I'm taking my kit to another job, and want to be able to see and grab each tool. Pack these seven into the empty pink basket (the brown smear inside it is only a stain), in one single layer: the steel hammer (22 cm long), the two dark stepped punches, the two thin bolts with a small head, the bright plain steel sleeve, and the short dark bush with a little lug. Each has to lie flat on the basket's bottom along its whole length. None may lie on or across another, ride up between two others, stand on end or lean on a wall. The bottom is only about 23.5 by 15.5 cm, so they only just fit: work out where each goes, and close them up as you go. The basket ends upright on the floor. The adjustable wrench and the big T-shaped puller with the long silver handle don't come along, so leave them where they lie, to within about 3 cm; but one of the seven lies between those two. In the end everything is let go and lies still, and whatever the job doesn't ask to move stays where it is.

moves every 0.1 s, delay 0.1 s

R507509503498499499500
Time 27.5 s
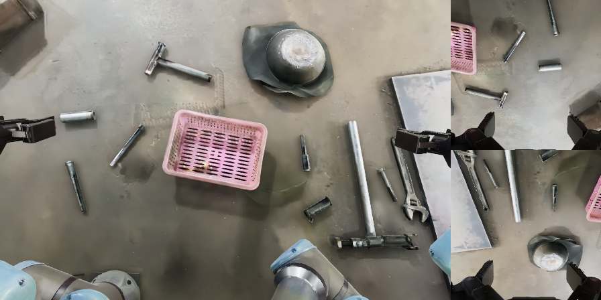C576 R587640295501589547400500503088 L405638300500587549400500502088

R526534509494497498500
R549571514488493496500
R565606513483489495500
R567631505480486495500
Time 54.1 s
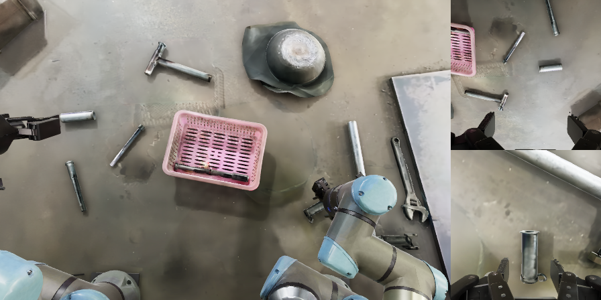C576 R565725267500600500549500413054 L408644305500589545400497507088

L527594545483519508500
L526610540481521508500
L523620530481522507500
L518622519481522505500
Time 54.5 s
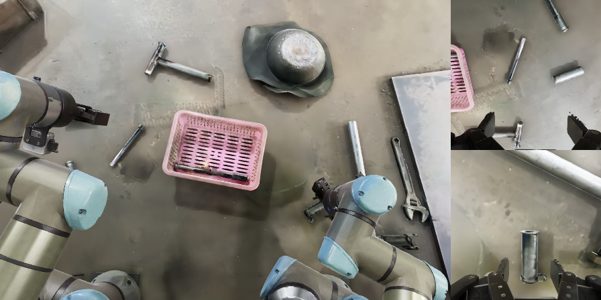C576 R565725267500600500549500413054 L418682320500597524406492533088

L514616507482521503500
L509601498483518502500
L505579492487514501500
L502550493492509501500
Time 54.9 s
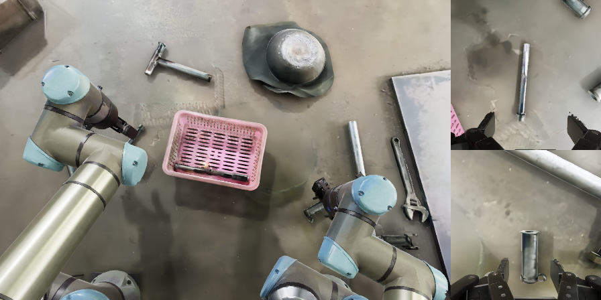C576 R565725267500600500549500413054 L422720321500600503417498555088

L501522496497504500500
L500506499
hold
hold
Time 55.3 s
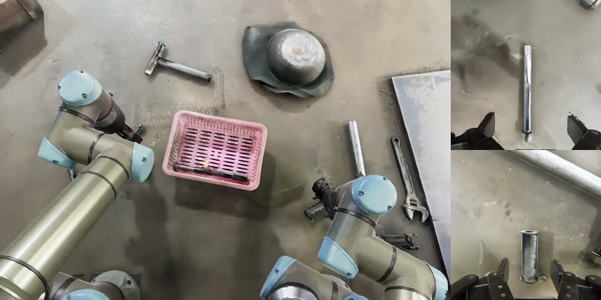C576 R565725267500600500549500413054 L422725320500600500419500558088

hold
hold
L499505497500500500460
L497510494500500500460
L495514491499500500460
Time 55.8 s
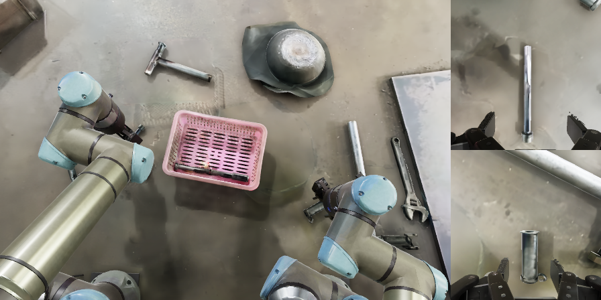C576 R565725267500600500549500413054 L421727319500600500419500558072

L495514491499500500467
L495514492500500500481
L496513492500500500492
L495513492
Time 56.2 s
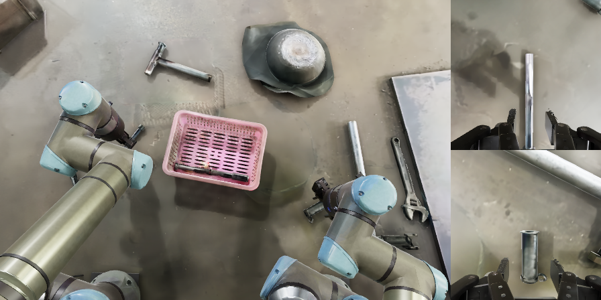C576 R565725267500600500549500413054 L420732316500600500419500558038

L496510494
L498511497
L500511499
L500513499
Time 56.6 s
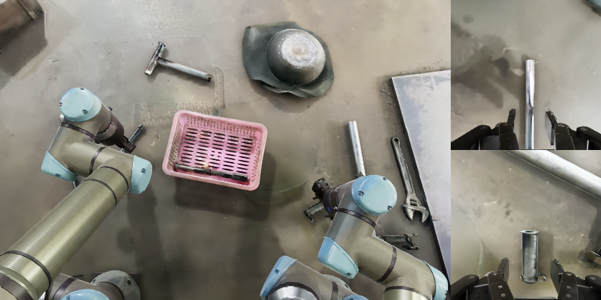C576 R565725267500600500549500413054 L419736314500600500419500558038

L500511500
L500508500
L500505500
L500503500
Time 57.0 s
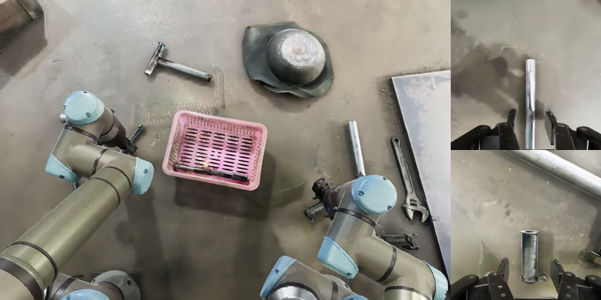C576 R565725267500600500549500413054 L419739314500600500419500558038

L500502500
L500501500500499500462
L500500500500499500462
L500500500500500500463
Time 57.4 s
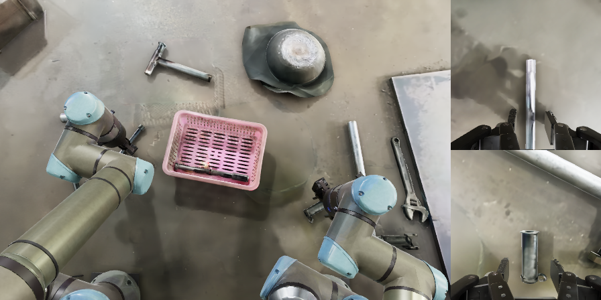C576 R565725267500600500549500413054 L419739314500600500418500558019

L500500500500500500478
L500500500500500500485
L500499500500499500485
L500499500500500500485
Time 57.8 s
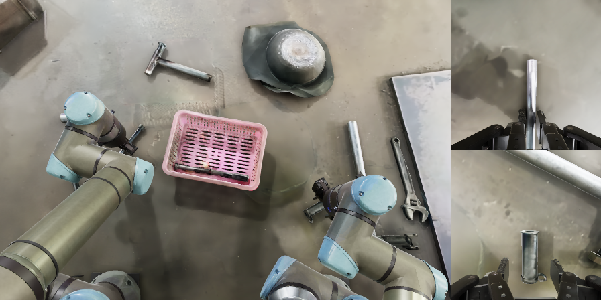C576 R565725267500600500549500413054 L419739314500600500418500558016

hold
L500488500
L500478500
L506459502501503500490
L511450502501506500490
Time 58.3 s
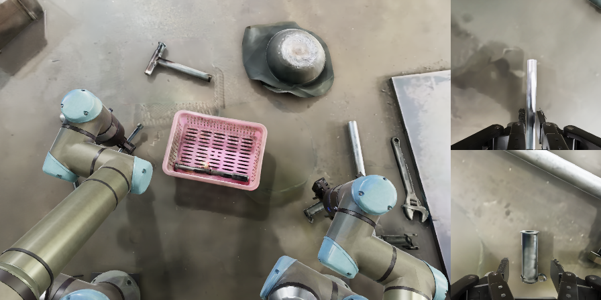C576 R565725267500600500549500413054 L419733314500600499419500558016

L524445504501512500490
L532450504500517500490
L525469503500513500490
L511486501500506500490
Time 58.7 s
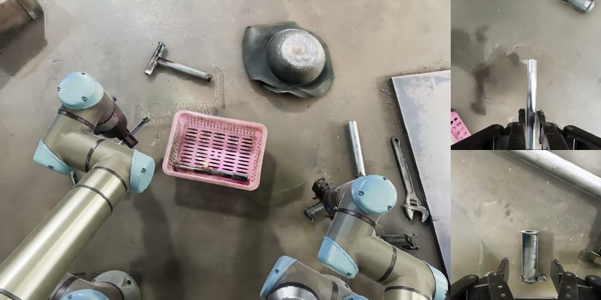C576 R565725267500600500549500413054 L428715315500600500430500571016

hold
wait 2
L508500504501503500490
L530500512504513501490
L561501522508527503490
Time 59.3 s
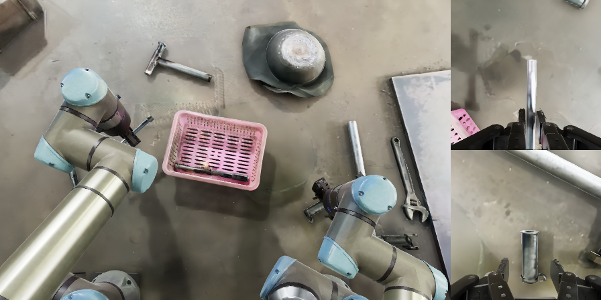C576 R565725267500600500549500413054 L431715316500600501433499575016

L590501526511538504490
L610501522513544505490
L620500513513546504490
L617499502513543504490
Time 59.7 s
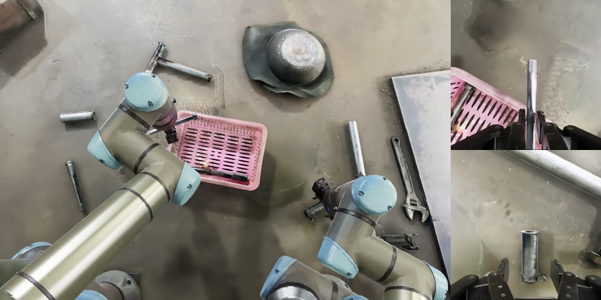C576 R565725267500600500549500413054 L468715324499599517480483596016

L599499494511535503490
L566500492507523502490
L530500495503511501490
L507500499
